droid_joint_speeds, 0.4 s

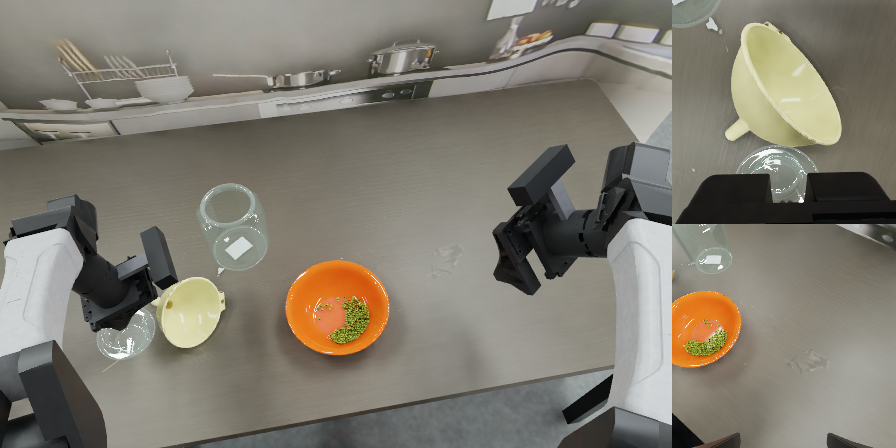R joints -29 89 88 -68 -37 -57, 318 -314 213, 55 38 -74, 58 -82 1, 74. L joints 9 116 98 -71 12 84, 382 288 82, 4 -20 -98, -97 -25 1, 2. Camera -1 2 824, 57 -10 -82, -17 -99 0

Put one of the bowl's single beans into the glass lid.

[0.00, 0.00, 0.00, 0.00, 0.00, 0.00, 0.00, 0.01, 0.01, -0.04, 0.05, 0.00, 0.01, 1.00]
